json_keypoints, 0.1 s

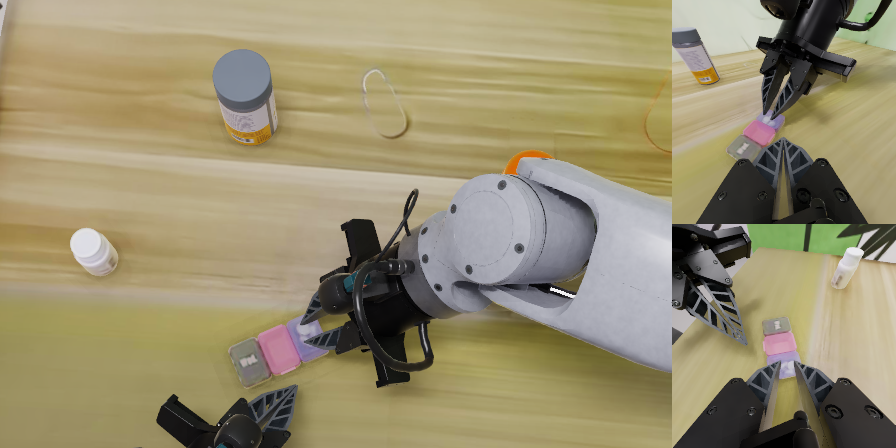R 259 38 28, -16 63 -76, 97 25 1, 15. L 196 55 32, 69 -43 -58, -53 -85 0, 0. Camera 100 8 850, 30 2 -95, 5 -100 0
{"right": {"points": [277.6, -37.7, 118.8, 241.8, 33.7, 27.6, 275.3, 42.5, 27.9]}, "left": {"points": [113.1, 107.4, 101.3, 190.9, 46.8, 32.1, 201.5, 63.8, 32.1]}}

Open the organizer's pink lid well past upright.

{"right": {"points": [275.9, -39.4, 115.8, 240.2, 31.1, 24.0, 272.6, 39.6, 24.1]}, "left": {"points": [120.4, 110.9, 84.8, 198.5, 50.5, 15.8, 209.0, 67.5, 15.8]}}
